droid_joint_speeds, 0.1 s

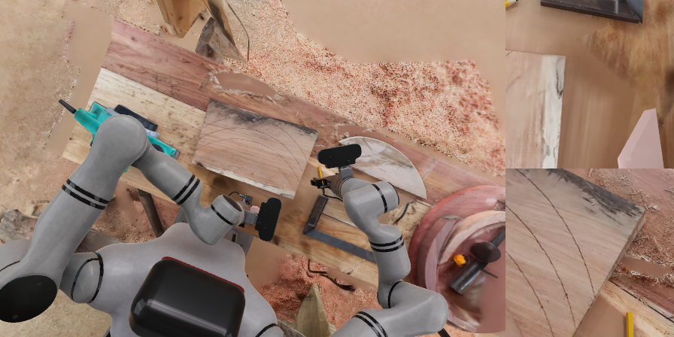R joints 40 82 -118 -89 -116 -92 187, 313 -250 82, 0 0 -100, 57 -82 0, 63. L joints -84 -108 150 97 105 66 -207, 134 -70 90, -12 -21 -97, -98 -12 15, 30. Camera 322 -4 920, -8 -4 -100, 39 -92 0

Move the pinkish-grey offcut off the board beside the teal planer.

[0.00, 0.00, 0.00, 0.00, 0.00, 0.00, 0.00, 0.00, 0.30, 0.25, -0.10, 0.03, 0.01, -0.03, -0.05, 1.00]
